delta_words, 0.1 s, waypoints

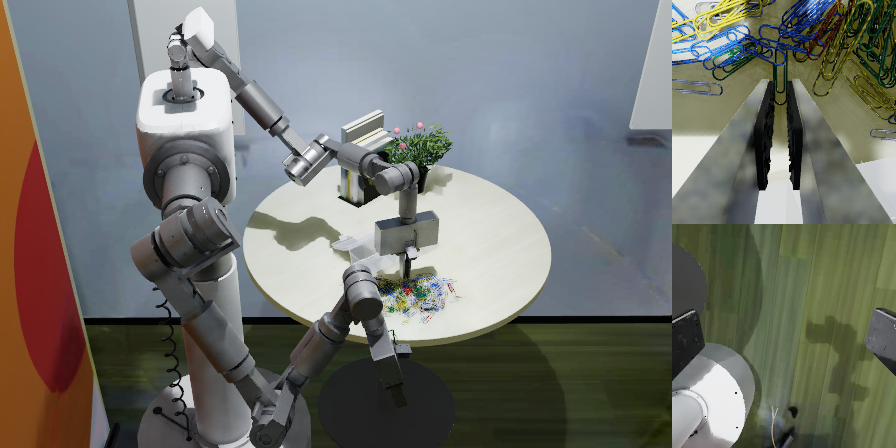R 128 1213 1160, 28 96 5, 15 0 -99, 94. L 188 1282 1638, 2 100 -1, -95 1 -32, 6. Camera 1297, 0 56 83, 100 0 0

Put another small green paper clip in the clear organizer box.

R left 2 down 1 tipaway 0 L left 2 up 16 away 11 tipaway 1 tipleft 1 close 5
